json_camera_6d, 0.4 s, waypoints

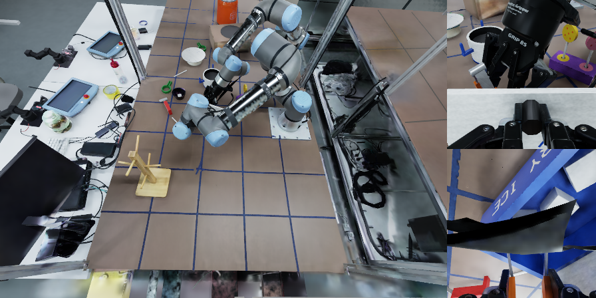R -112 -267 1144, -56 54 64, 32 84 -43, 43. L -87 -220 1044, 28 -47 84, 93 34 -13, 21. Camera 1014, 5 -47 -88
{"right": {"position": [-0.112, -0.267, 1.144], "rotation": [0.766, 0.032, 0.642, 0.323, 0.844, -0.428], "gripper": 0.043}, "left": {"position": [-0.087, -0.220, 1.044], "rotation": [0.226, -0.814, -0.535, 0.932, 0.341, -0.126], "gripper": 0.021}}

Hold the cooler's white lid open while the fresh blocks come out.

{"right": {"position": [-0.112, -0.266, 1.147], "rotation": [0.767, 0.031, 0.641, 0.323, 0.844, -0.427], "gripper": 0.035}, "left": {"position": [-0.087, -0.220, 1.044], "rotation": [0.227, -0.814, -0.535, 0.932, 0.341, -0.125], "gripper": 0.000}}
